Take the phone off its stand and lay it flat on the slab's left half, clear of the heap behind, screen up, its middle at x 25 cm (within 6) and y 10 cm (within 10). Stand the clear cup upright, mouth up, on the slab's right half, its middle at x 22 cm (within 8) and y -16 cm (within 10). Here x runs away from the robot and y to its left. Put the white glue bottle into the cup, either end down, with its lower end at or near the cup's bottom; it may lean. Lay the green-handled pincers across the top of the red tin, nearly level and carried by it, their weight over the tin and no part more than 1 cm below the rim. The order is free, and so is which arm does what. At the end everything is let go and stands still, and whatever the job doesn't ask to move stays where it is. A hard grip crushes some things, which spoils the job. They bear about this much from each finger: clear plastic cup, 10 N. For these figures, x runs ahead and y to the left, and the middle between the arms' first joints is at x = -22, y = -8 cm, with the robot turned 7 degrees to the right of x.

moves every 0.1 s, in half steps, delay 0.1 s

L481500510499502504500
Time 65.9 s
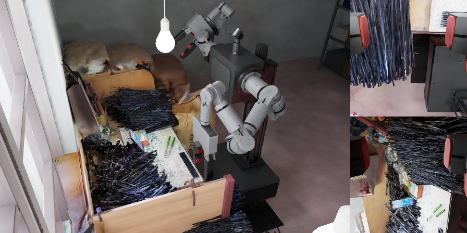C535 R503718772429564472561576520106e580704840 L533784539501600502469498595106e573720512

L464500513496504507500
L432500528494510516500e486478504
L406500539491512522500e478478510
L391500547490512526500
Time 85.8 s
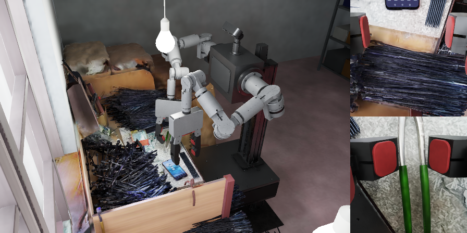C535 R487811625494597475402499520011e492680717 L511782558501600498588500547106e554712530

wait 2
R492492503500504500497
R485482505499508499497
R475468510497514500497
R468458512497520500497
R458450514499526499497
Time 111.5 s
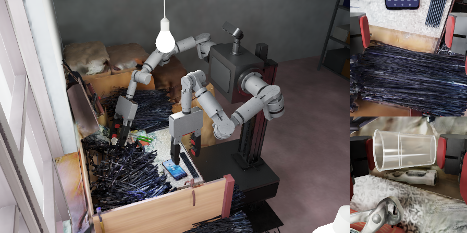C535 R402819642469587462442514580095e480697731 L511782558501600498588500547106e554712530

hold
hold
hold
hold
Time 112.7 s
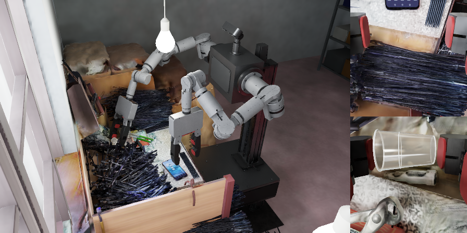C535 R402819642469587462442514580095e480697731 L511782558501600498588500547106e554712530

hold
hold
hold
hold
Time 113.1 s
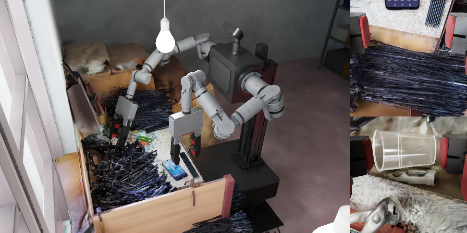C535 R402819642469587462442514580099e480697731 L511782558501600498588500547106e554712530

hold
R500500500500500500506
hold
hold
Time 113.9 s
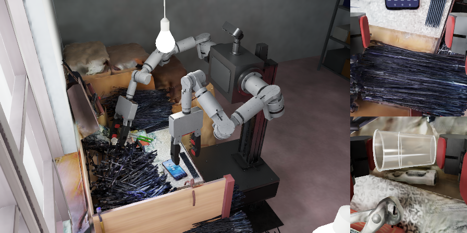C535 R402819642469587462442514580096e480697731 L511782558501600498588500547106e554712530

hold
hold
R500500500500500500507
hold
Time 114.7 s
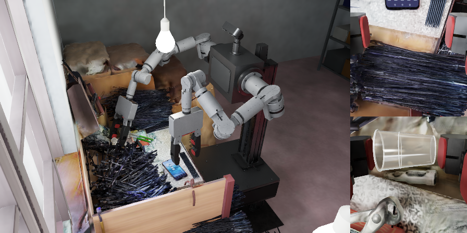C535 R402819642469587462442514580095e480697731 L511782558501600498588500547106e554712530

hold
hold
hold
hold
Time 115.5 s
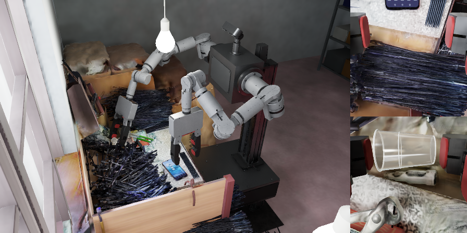C535 R402819642469587462442514580091e480697731 L511782558501600498588500547106e554712530

hold
hold
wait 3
R500500500500500500494
R499500501500500500494
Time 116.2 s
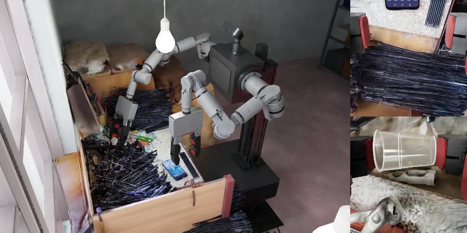C535 R402819642469587462442514580079e480697731 L511782558501600498588500547106e554712530

R500500500500500500508
hold
R500500500500500500507
hold
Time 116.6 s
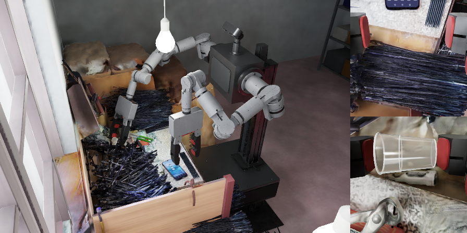C535 R402819642469587462442514580074e480697731 L511782558501600498588500547106e554712530

R500500500500500500508
hold
R499500501500500500509
hold
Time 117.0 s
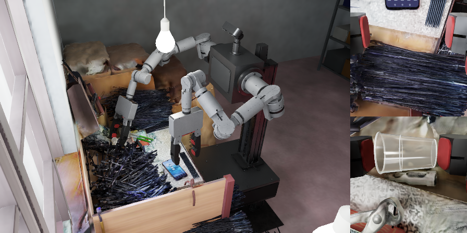C535 R402819642469587462442514580075e480697731 L511782558501600498588500547106e554712530

R501500499500500500507
hold
R499500501500500500507
hold
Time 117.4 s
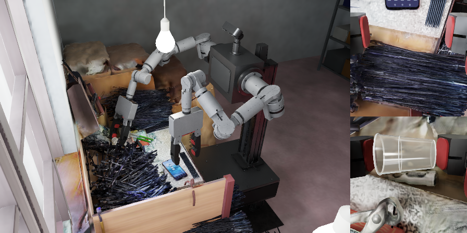C535 R402819642469587462442514580073e480697731 L511782558501600498588500547106e554712530

R501500501500500500506
hold
R501500499500500500505
R500500500500500500507
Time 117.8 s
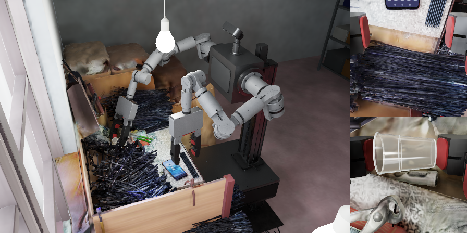C535 R403819642469587462441513580074e480697731 L511782558501600498588500547106e554712530

hold
R500500500500500500505
hold
R500500500500500500507
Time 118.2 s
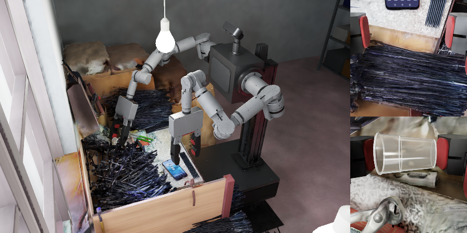C535 R402819642469587462441513580075e480697731 L511782558501600498588500547106e554712530

hold
R500500500500500500507
hold
R500500500500500500508
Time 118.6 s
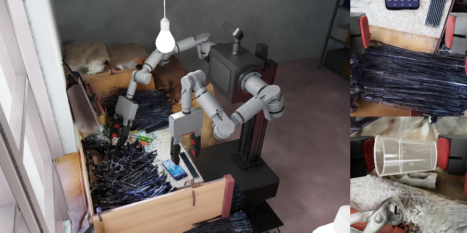C535 R402819642469587462441513580076e480697731 L511782558501600498588500547106e554712530

hold
R500500500500500500509
hold
R500500500500500500510
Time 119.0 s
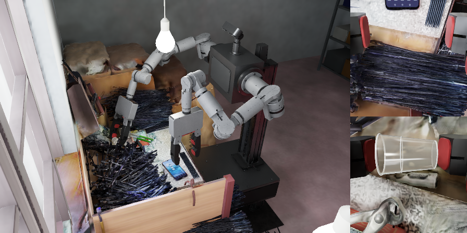C535 R402818642469587462441514580075e480697731 L511782558501600498588500547106e554712530

hold
R500500500500500500507
hold
R500500500500500500505
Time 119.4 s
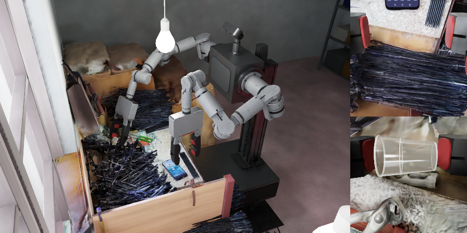C535 R402818642469587462441513580074e480697731 L511782558501600498588500547106e554712530

hold
R500500500500500500507
R500500500500500500506
hold
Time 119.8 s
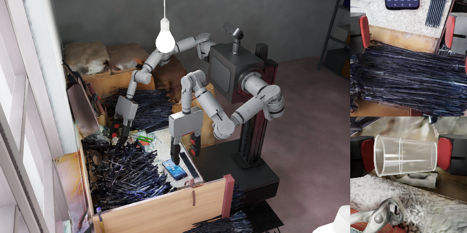C535 R402818642469587462441514580074e480697731 L511782558501600498588500547106e554712530

hold
hold
R500500500500500500507
hold
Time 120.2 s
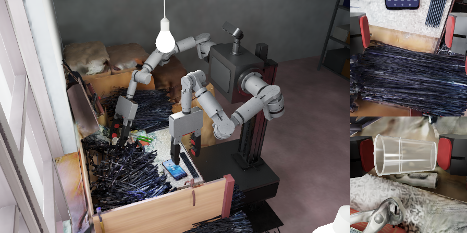C535 R402818642469587462441514580075e480697731 L511782558501600498588500547106e554712530

R500500500500500500507
hold
R500500500500500500509
hold
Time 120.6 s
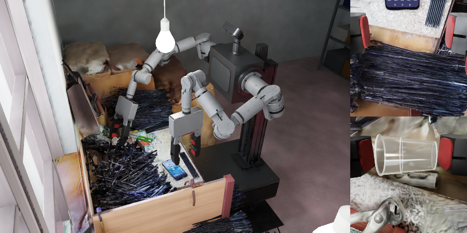C535 R402818642469587462441514580075e480697731 L511782558501600498588500547106e554712530

R500500500500500500509
hold
R500502500500500500508
hold
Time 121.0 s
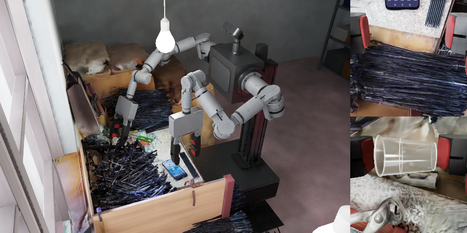C535 R402819642469587462441514580073e480697731 L511782558501600498588500547106e554712530

R500500500500500500508
hold
R500500500500500500505
R500500500500500500505
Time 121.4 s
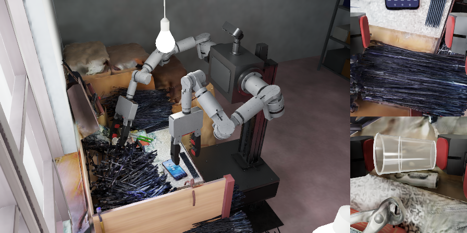C535 R402819642469587462441514580073e480697731 L511782558501600498588500547106e554712530

R500500500500500500506
hold
hold
R500500500500500500506
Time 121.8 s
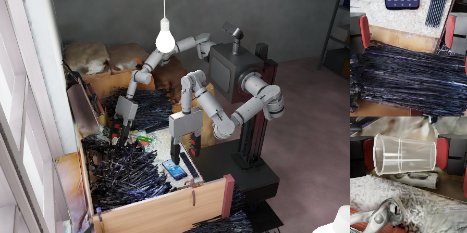C535 R402819641469587462441514580074e480697731 L511782558501600498588500547106e554712530

hold
R500500500500500500508
hold
R500500500500500500508
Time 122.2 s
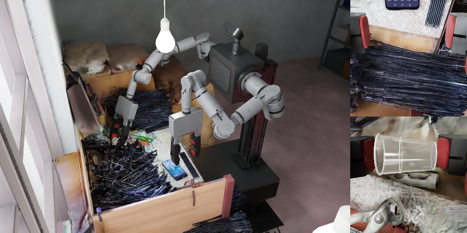C535 R402819641469587462441514580075e480697731 L511782558501600498588500547106e554712530

hold
R500500500500500500508
hold
R500500500501500501506
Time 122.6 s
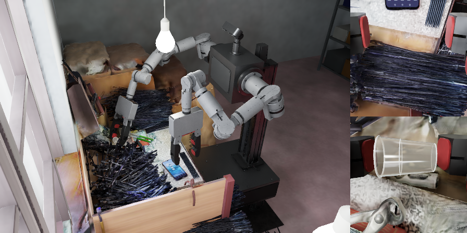C535 R402819641469587462441514580074e480697731 L511782558501600498588500547106e554712530

hold
R500500500500500500505
R500500500500500500506
hold
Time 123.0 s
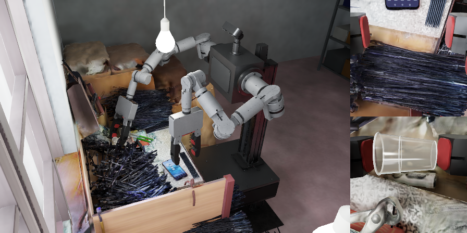C535 R402819642468587463442513580073e480697731 L511782558501600498588500547106e554712530

R500500500500500500507
hold
R501500501500500500507
hold
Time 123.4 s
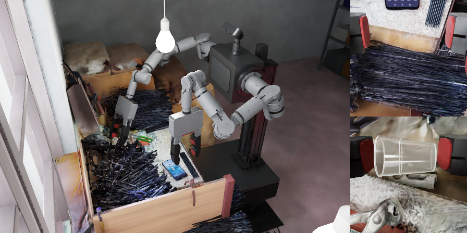C535 R402818642468587462441513580074e480697731 L511782558501600498588500547106e554712530

R500500500500500500508
hold
R500500500500500500510
hold
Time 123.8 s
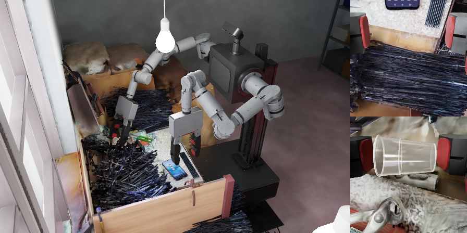C535 R402819642468587462441513580074e480697731 L511782558501600498588500547106e554712530

R500500500500500500511
hold
hold
hold
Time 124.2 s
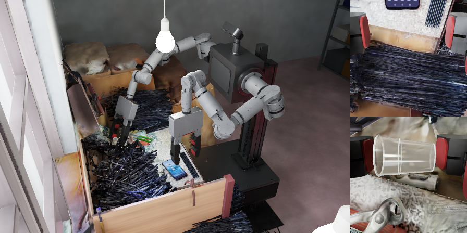C535 R402818642468587462441513580074e480697731 L511782558501600498588500547106e554712530

hold
R500502500500500500507
R500488503
R503474505500500500508
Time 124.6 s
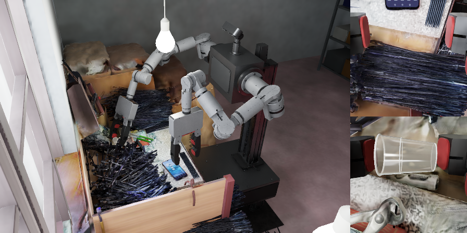C535 R403819642469587462441513580075e480696731 L511782558501600498588500547106e554712530

R505464507
R503456508500500500510
R505444510
R505432512
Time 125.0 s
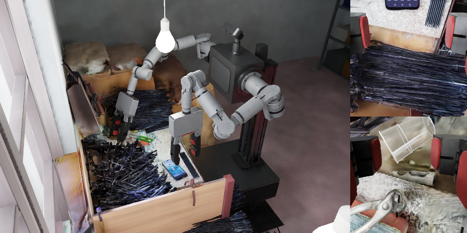C535 R404811643469587463441513580070e480690734 L511782558501600498588500547106e554712530

R505432512500500500506
R500500500
R500500500
R502488507
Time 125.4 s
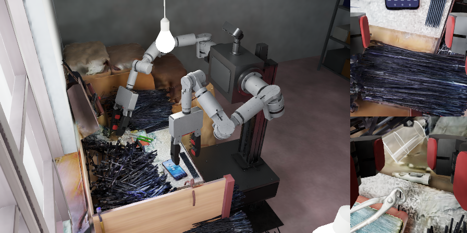C535 R404803646469587463442513580069e480684737 L511782558501600498588500547106e554712530

R499488499500500500506
R497498500
hold
hold
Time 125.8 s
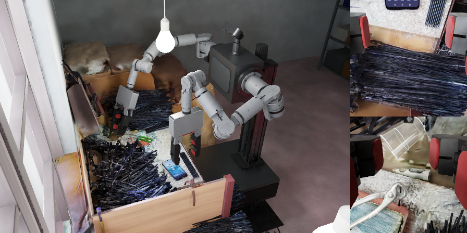C535 R405802646469588463442514580075e480683738 L511782558501600498588500547106e554712530

hold
hold
R501500499500500500505
hold
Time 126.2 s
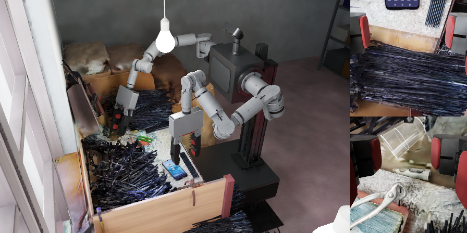C535 R405802646469588463442514580075e480683738 L511782558501600498588500547106e554712530

hold
R500500500500500500507
hold
hold
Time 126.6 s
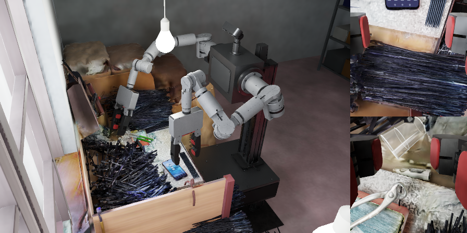C535 R405802646469588463442514580071e480683737 L511782558501600498588500547106e554712530

R500500500500500500506
hold
hold
R500500500500500500505
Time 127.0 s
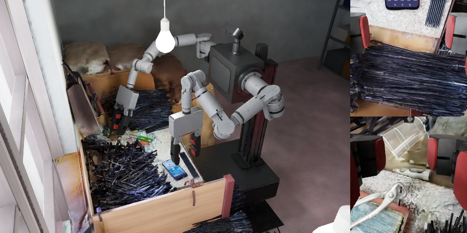C535 R405802646469588463442514580071e480683737 L511782558501600498588500547106e554712530

hold
hold
R500500500500500500506
hold
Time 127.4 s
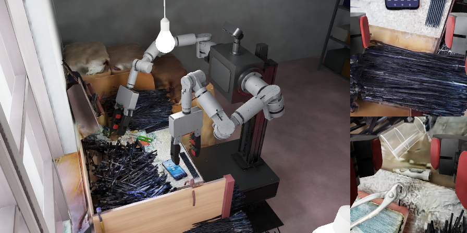C535 R405802646469588463442514580076e480683737 L511782558501600498588500547106e554712530

hold
R500500500500500500505
hold
hold
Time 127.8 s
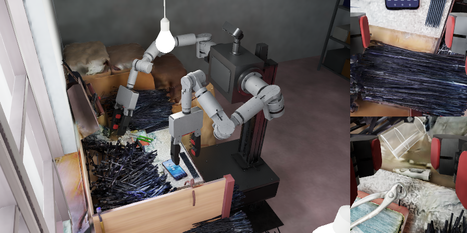C535 R405802646469588463442514580071e480683737 L511782558501600498588500547106e554712530

R500500500500500500505
hold
hold
R500500500500500500505
